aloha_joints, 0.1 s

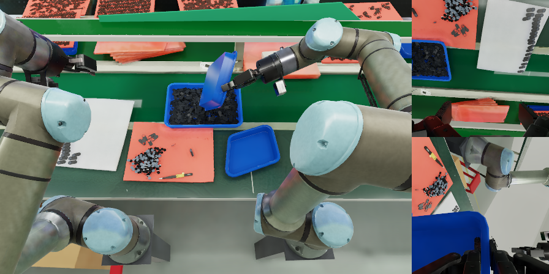R joints 76 -86 104 -47 -33 -91, 396 -34 323, -28 93 -25, -49 9 87, 13. L joints 73 -128 111 -102 -82 -16, 367 371 436, 49 0 -87, -2 100 -2, 87. Camera -109 39 943, 47 -1 -88, -3 -100 0
[1.270, -2.229, 1.941, -1.789, -1.434, -0.279, 0.99, 1.333, -1.506, 1.810, -0.814, -0.582, -1.589, 0.14]

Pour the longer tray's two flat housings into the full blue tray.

[1.270, -2.229, 1.941, -1.789, -1.434, -0.279, 0.99, 1.289, -1.516, 1.872, -0.764, -0.551, -1.715, 0.00]
